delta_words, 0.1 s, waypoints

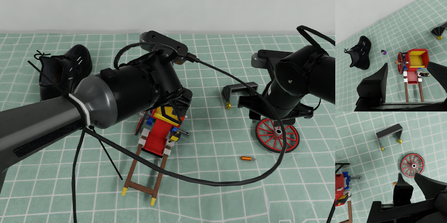R 227 480 371, 8 95 29, 97 -2 -22, 39. L -31 403 382, -8 77 63, 93 29 -23, 96. Camera 577, 0 77 63, 100 -1 0

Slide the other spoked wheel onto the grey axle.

R right 23 down 7 tipnear 2 ccw 1 close 8 L right 18 down 8 near 2 ccw 1 tipleft 1 open 1
